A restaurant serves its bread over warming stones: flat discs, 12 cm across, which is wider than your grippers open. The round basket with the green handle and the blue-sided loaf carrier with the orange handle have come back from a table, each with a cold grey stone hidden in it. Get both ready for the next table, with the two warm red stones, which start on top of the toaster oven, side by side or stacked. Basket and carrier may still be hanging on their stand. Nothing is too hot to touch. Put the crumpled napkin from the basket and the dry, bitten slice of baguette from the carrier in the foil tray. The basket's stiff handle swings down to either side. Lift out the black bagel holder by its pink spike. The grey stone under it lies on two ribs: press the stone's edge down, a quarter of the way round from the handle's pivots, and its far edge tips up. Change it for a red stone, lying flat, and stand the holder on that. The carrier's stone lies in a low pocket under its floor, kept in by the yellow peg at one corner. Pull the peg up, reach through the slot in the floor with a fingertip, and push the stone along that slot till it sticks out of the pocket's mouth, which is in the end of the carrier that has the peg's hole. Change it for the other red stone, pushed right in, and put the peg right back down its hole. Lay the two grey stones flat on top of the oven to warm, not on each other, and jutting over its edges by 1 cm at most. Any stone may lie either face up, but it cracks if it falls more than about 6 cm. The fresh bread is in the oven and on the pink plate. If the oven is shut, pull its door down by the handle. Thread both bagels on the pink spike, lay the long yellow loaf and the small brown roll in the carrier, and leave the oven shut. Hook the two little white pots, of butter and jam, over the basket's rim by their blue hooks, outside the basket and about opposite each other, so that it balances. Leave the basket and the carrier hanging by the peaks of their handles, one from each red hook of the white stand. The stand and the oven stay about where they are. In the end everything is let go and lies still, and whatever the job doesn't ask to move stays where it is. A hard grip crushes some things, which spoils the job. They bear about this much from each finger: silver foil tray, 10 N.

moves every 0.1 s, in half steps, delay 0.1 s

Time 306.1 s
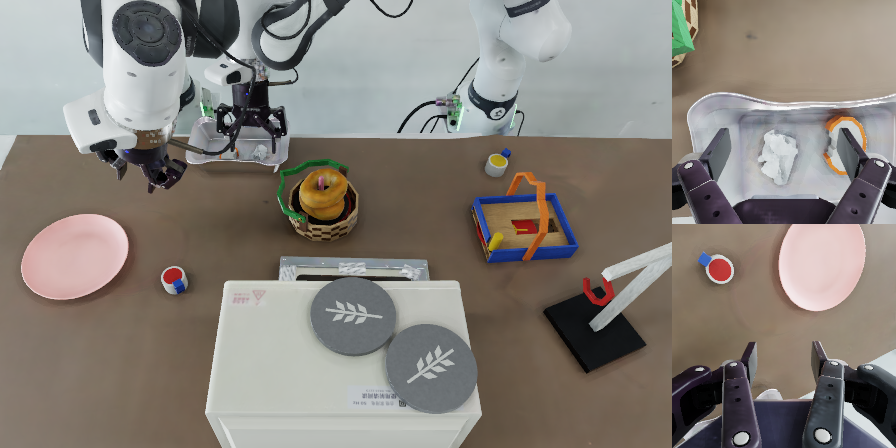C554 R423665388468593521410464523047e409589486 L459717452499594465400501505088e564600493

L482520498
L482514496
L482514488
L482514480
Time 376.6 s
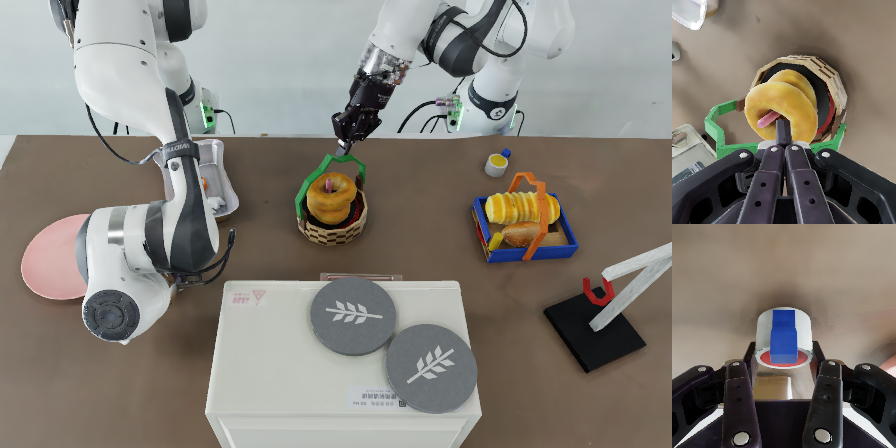C554 R427721380495576564400500492044e417623444 L507691429464588469568547556001e607585518

L496504498
L494502498
L494502496
L494502496
L496502496
L496502496
L496502496
L496502496
R498498502500498500528 L500480510
R498498502500498500528 L504460524
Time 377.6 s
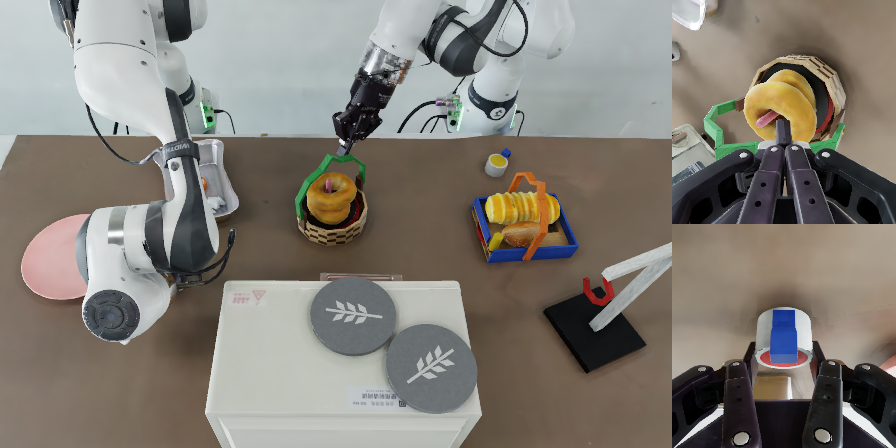C554 R427721381495576565400500492044e417623444 L507691430464588469568547556001e608585519

R498498502500498500528 L519428534502494500500
R498500502500498500521 L535400545504486500500
R500486488500498500509 L566396517512462502500
R500472474 L590404486520440504500
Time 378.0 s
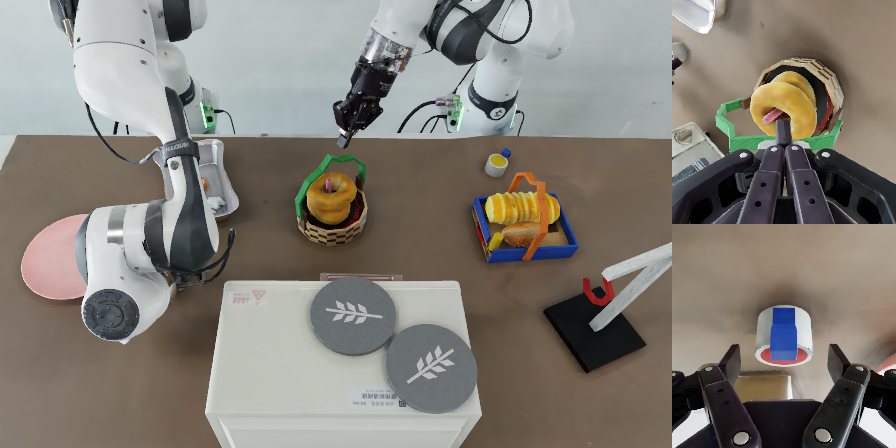C554 R427721381495576565400500492072e417622444 L508682433465589470565546560001e612585524

R501456460494498500500 L623420438528412504500
R501446446488498500500 L640432406534394505500
R501460456468498497500 L634442398536394505500
R498474474452498497500 L620448402534400503500
